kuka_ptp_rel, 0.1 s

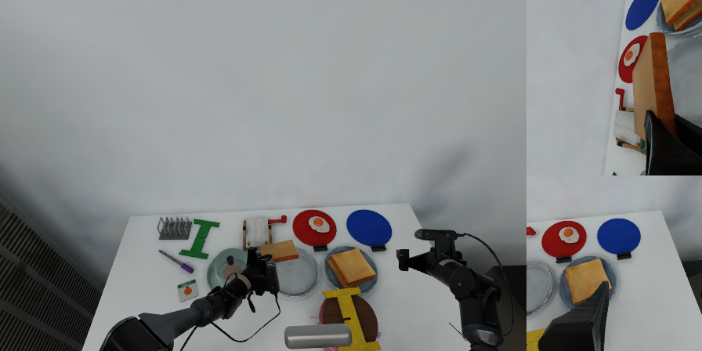R joints -25 53 -49 17 47 -25, 261 -364 262, 69 -9 -71, -11 -99 1, 98. L joints -39 88 -34 -3 -25 66, 324 41 159, 72 -55 -43, -57 -11 -82, 9. Camera -101 59 959, 70 -2 -71, -5 -100 -2

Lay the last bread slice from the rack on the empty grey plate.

R: GRIP(99.1)
L: PTP_REL {A1 -0.33, A2 1.03, A3 -0.37, A4 0.25, A5 -0.39, A6 0.35}
L: GRIP(7.7)
